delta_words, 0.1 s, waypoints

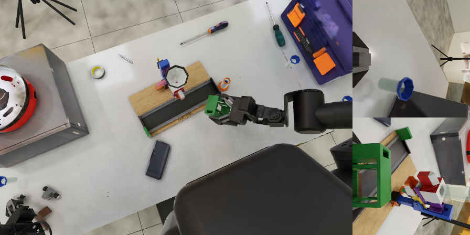R 141 730 175, -81 53 27, 27 -7 96, 68. L -644 844 -187, -73 50 46, 52 -1 85, 18. Camera 893, 0 98 19, 100 0 0

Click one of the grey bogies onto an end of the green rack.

R left 50 down 22 near 28 tipaway 3 ccw 13 tipright 1 close 41 L right 30 up 35 away 13 tipaway 1 cw 5 tipright 4 close 18
